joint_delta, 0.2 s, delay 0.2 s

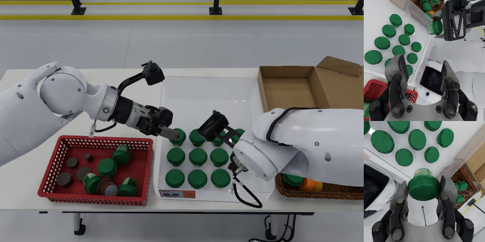R joints 26 -59 -32 -107 6 31 55, 455 -120 187, 37 0 -93, 66 -70 27, 61. L joints 6 -50 -7 -73 -24 -36 -54, 490 53 264, -2 -85 -53, -82 -29 49, 67. Camera 153 18 773, 57 2 -82, 1 -100 -2

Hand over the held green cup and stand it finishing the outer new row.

R418481521672587396573489 L535655482324710510680501
